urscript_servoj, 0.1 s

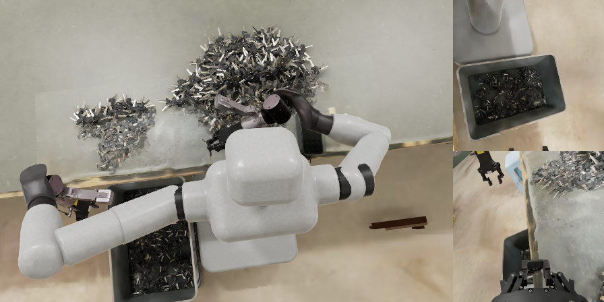R joints 32 37 -62 -120 70 50 14, 198 111 124, -22 85 -48, 84 -8 -53, 22. L joints -30 122 83 -102 -8 -35 -57, 24 540 62, -32 -21 -93, -94 17 28, 41. Camera -52 95 1350, 18 -3 -98, -12 -99 0
servoj([0.5611, 0.6435, -1.0827, -2.0862, 1.2142, 0.8699, 0.2389]) # right
rq_move(175) # right
servoj([-0.5208, 2.1324, 1.4562, -1.7720, -0.1459, -0.6148, -0.9862]) # left
rq_move(107) # left

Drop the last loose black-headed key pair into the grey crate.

servoj([0.5863, 0.5429, -1.1251, -2.0330, 1.1624, 0.8564, 0.2302]) # right
rq_move(212) # right
